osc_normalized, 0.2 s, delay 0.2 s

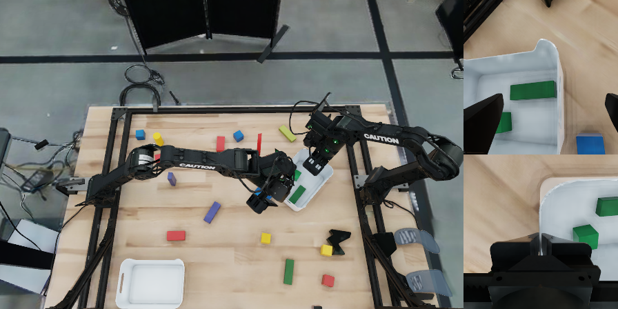R 122 -288 57, -3 16 -99, -73 68 13, 2. L -14 -147 117, -16 -61 -78, -70 62 -34, 79. Camera -314 2 1072, 42 1 -91, 0 -100 -2

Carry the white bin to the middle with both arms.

[0.000, 0.000, 0.000, 0.000, 0.000, 0.000, 1.00, 0.000, 0.000, -0.016, 0.000, 0.000, 0.000, -1.00]
